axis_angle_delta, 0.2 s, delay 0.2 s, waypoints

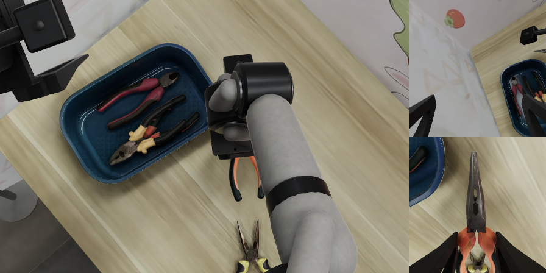R 387 51 85, -5 -5 -100, 82 -57 -1, 38. L 279 255 371, 79 2 -61, -30 -85 -43, 89. Camera 218 -56 1017, 14 16 -98, 75 -66 0

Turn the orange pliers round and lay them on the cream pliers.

right position: -2.4 3.4 2.0; rotation: 0.01 -0.04 1.00 32.0; gripper: 0.0
